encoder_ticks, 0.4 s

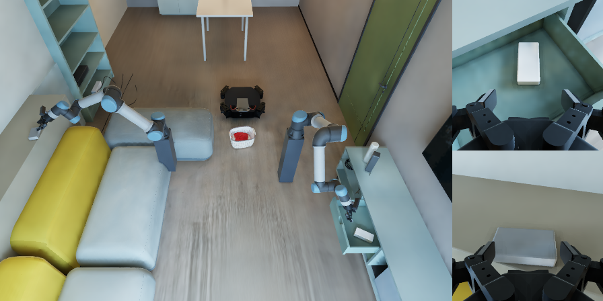R joints -271 -49 73 -172 -73 -9, 199 -1493 765, 29 -81 -51, -95 -32 -2, 85. L joints -174 -27 78 -163 -63 -49, 766 931 361, 28 49 -83, 87 -50 0, 85. Camera 1858 -15 2311, -67 0 -74, 0 100 0
-1031,1490,2878,92,1221,1946,85,68,1742,2941,188,1333,1495,85

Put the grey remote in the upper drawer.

-1146,1543,2748,369,1602,1553,85,68,1742,2941,188,1333,1495,85
